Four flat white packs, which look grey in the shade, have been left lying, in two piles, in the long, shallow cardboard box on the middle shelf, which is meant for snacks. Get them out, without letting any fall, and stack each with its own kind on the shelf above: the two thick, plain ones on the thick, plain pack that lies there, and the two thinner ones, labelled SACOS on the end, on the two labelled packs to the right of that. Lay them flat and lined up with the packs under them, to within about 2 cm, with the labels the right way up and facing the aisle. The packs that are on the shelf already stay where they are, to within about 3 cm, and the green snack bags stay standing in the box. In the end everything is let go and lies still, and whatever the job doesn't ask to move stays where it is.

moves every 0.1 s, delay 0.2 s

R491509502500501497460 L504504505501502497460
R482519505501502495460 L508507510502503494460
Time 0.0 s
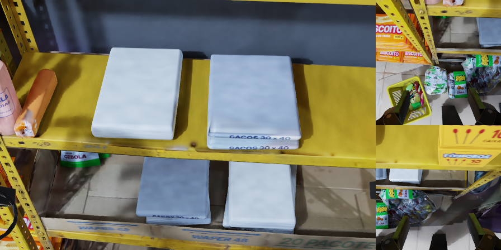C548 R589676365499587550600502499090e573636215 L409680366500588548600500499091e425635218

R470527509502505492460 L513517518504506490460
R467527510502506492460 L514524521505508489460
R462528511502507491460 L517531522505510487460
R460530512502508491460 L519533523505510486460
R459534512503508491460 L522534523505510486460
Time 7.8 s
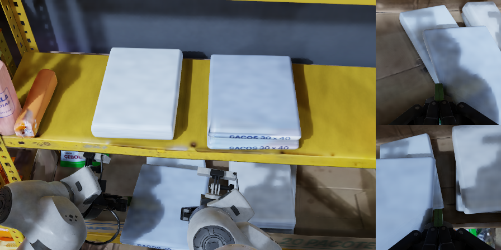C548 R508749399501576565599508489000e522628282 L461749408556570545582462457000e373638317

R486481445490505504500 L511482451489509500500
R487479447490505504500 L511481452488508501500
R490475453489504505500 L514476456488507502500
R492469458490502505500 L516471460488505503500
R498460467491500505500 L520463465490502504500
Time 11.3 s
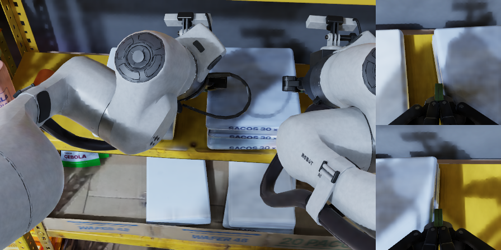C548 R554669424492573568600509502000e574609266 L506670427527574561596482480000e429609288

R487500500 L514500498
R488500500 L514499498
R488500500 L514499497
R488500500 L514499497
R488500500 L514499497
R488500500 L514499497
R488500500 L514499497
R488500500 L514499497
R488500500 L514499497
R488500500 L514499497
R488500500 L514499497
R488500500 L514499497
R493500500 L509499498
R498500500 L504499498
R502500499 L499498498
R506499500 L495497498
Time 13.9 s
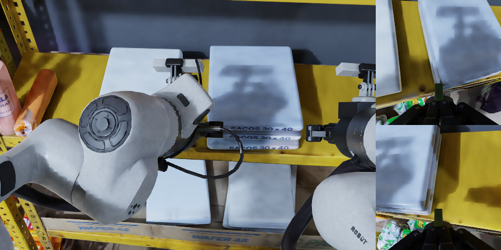C548 R558671390477571566597520513000e587623233 L506672392536572559593474474000e417610264

R514526467495489512500 L515525466496503496500
R515531473494489512500 L516530472497503496500
R517540483495490512500 L517538480497502496500
R516545488495491512500 L517545485497501496500
R515549494497492511500 L515549492498501498500
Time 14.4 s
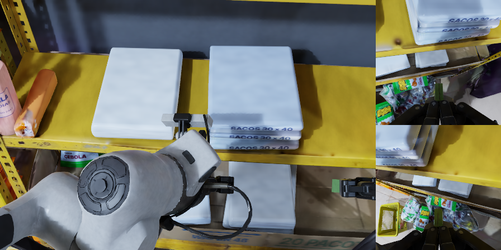C548 R564685373453570553588540526000e601636221 L511685375542575551590467473000e412612259

R514549498498494508500 L513548496499500498500
R513550503499496505500 L510548499
R511552505500497504500 L509549501
R509552511502499502500 L507549508502500500500
R508552515503501500500 L505549513503499501500
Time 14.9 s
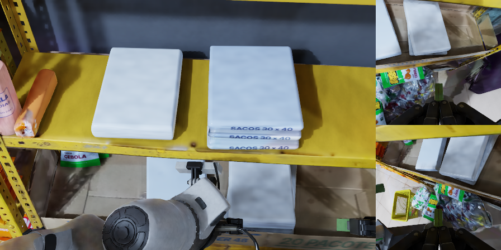C548 R570712369437565542577554533000e611635229 L517712371544576547590464474000e423609273

R504549523504503496500e531490559 L504546522504499501500
R502546529505505494500 L503544527505499502500
R497539538506508492500 L502537538505499503500
R494536543506509491500 L501531545506499503500
R492527546506510489500 L500520550506499503500
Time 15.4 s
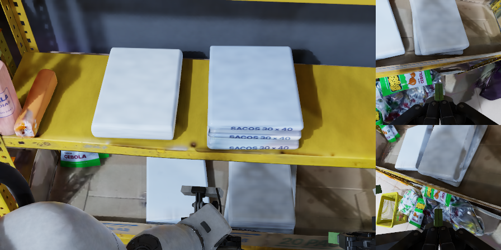C548 R572739380443566549582547531000e628632260 L517741381540576552592469475000e443615302

R492521548506511489500 L499518550506499504500e520523531
R491513542505511490500 L501509543506499503500e518518519
R492510536504510492500 L502505537505500503500
R497505528503508493500 L500502528504500502500
R498503523502506495500 L500500525503500501500
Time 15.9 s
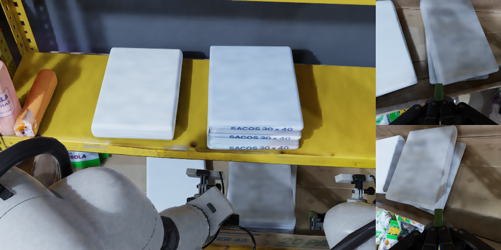C548 R567750400466570562594529519000e635639298 L517751403534573559594476475000e452626320

R500501512501503497500 L503497512
R501499504e482485504 L502496504
R502499500 L502495501
R504500501 L502495501
R501498502 L502495501
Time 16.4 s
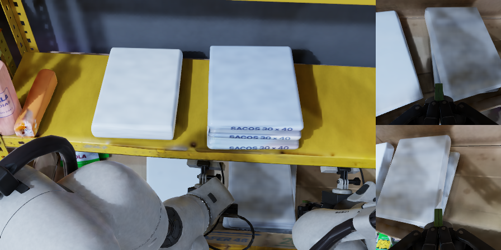C548 R567751406472571565596524515000e625635310 L517752409533573560594478475000e454629323

R500498502 L502495501
R501498502 L501497501
hold
hold
hold
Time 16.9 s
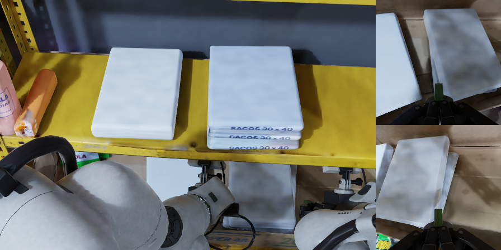C548 R567750406472571565596524515000e626636311 L517751410534572560594478474000e454629323

hold
R500503510501500500500 L501503509501499500500
R500506520 L501506519
R499512532502499500500 L502511531502499500500
R499513537 L502513535
R500516536502499500500 L502515534502499500500
R501517534 L502516532
R499520525e496519522 L503518524
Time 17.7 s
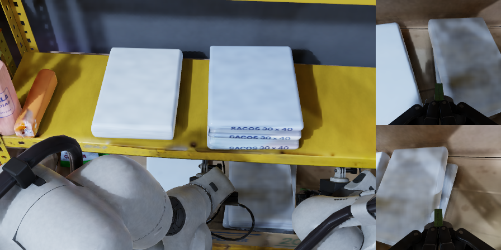C548 R567754418471569567596524516000e626642318 L517755421533571563594478475000e456635329

R499520520 L503518520e509520512
R499515513 L502514513e508514507
R500511510 L502511510
R497506505 L506505504
R492502502 L508502502
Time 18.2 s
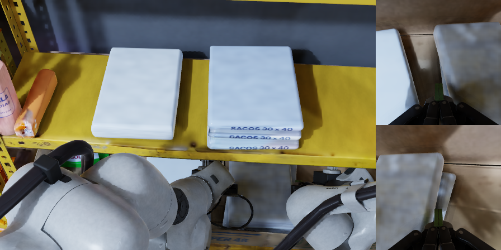C548 R567763429471568567596524517000e625650328 L519763431533570564594479475000e459644335

R490500500 L510500500
R492500501 L509501500
R491501500 L509501501
R488501500 L512501501
R488497499 L512497500
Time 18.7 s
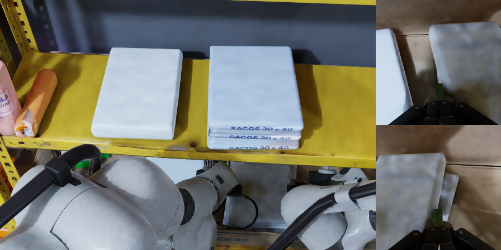C548 R565763430472568568596523516000e624651330 L521764432532570564595479475000e462645335

R488493498 L512493499
R488486497 L512485498
R488480495 L512479496
R488477492 L511475493500502499500
R488477489499499501500 L511475491
